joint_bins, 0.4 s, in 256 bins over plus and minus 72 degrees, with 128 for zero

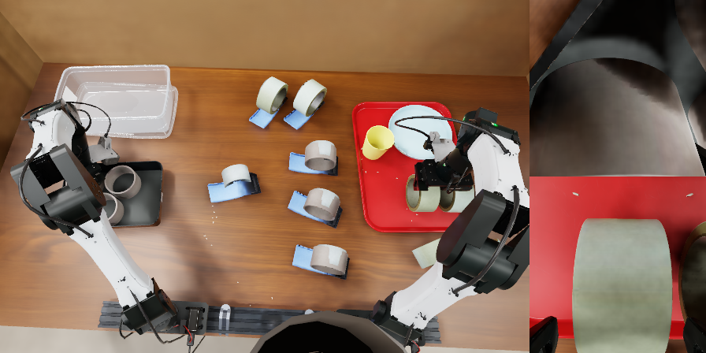R joints -23 109 85 -64 0 -26, 331 -387 107, 0 0 -100, 4 -100 0, 71. L joints 33 136 108 -69 -22 73, 327 527 45, -29 24 -92, -66 -75 1, 80. Camera 0 13 908, 39 2 -92, 5 -100 0

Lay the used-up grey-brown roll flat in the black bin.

128 128 128 128 128 128 187 128 127 127 129 127 128 125
